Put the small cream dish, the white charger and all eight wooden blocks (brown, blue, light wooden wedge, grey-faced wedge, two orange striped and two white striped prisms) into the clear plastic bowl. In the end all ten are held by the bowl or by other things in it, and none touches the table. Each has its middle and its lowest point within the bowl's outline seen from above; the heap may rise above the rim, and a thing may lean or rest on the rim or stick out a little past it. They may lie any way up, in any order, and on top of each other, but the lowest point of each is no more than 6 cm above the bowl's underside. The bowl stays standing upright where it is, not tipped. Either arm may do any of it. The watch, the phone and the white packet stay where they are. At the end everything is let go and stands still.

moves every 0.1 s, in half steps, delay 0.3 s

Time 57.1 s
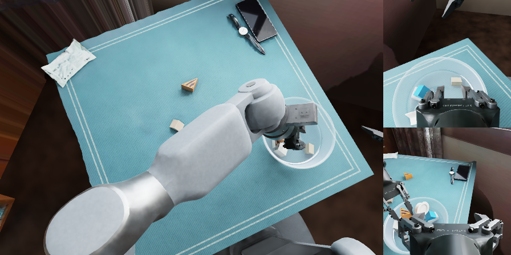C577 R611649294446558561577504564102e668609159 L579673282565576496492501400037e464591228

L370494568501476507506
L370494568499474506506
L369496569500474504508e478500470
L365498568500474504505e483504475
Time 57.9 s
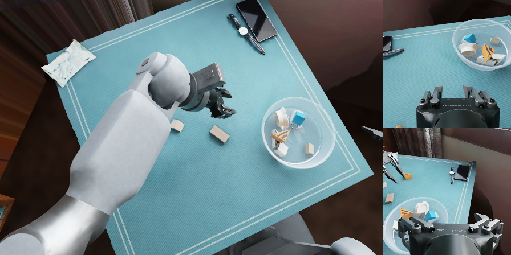C577 R611649294446558561577504564102e668609159 L528671307557581515525500403046e451586216

L394532563500484504500e528518526
L418544553498490504500e538526533
L462542529498494499500
L480536515
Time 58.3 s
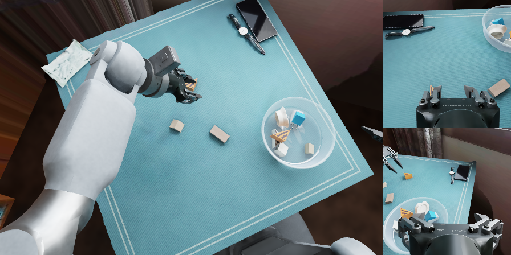C577 R611649294446558561577504564102e668609159 L506673319553582521536501407048e451585217

L490518507
L498504504
L497498503
L497498503
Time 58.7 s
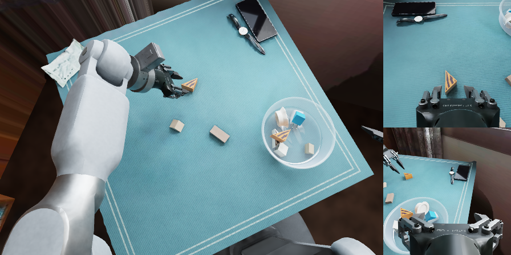C577 R611649294446558561577504564102e668609159 L496682325551583523540500409048e458589223

L497498503
L497498503
L497498503
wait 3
L506508505
L514518509
L522532510
L523540508500502500500
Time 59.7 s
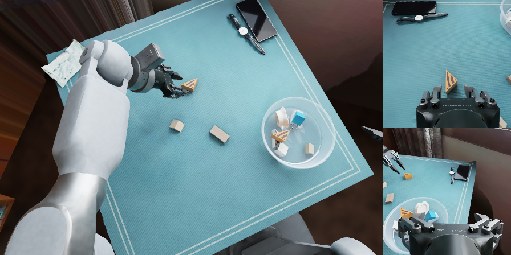C577 R611649294446558561577504564102e668609159 L495682326551583523541501409048e459590223

L517538506
L511532505
L505520503
L503512499
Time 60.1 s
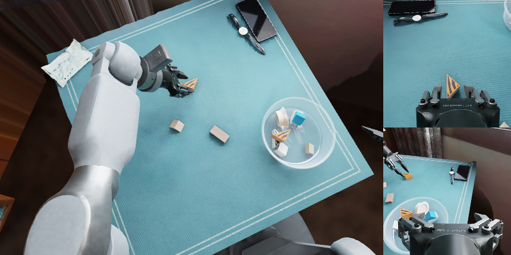C577 R611649294446558561577504564102e668609159 L500687328551583523540501408048e463592226

L501508498499500502469
L501508498500500500469
L503504499500500500478
L501504498498500499490
